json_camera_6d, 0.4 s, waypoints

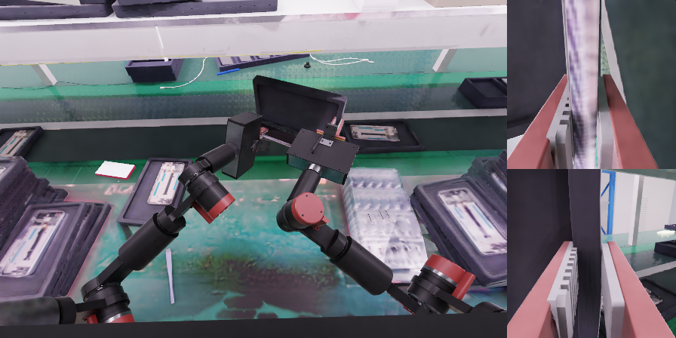R 215 -116 617, 49 -74 47, 87 35 -36, 11. L 26 -101 672, 47 -38 80, -16 85 50, 8. Base. Head 0 50. Camera 627, -3 -65 -76
{"right": {"position": [0.215, -0.116, 0.617], "rotation": [-0.101, -0.583, -0.806, 0.867, 0.346, -0.359], "gripper": 0.011}, "left": {"position": [0.026, -0.101, 0.672], "rotation": [0.867, 0.365, -0.339, -0.164, 0.852, 0.498], "gripper": 0.008}, "base": [0.000, 0.000, 0.000], "head": [0.000, 0.871]}

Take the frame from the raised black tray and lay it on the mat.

{"right": {"position": [0.218, -0.123, 0.621], "rotation": [-0.055, -0.640, -0.767, 0.874, 0.341, -0.347], "gripper": 0.004}, "left": {"position": [0.016, -0.111, 0.659], "rotation": [0.869, 0.364, -0.335, -0.165, 0.852, 0.498], "gripper": 0.002}, "base": [0.000, 0.000, 0.001], "head": [0.000, 0.871]}
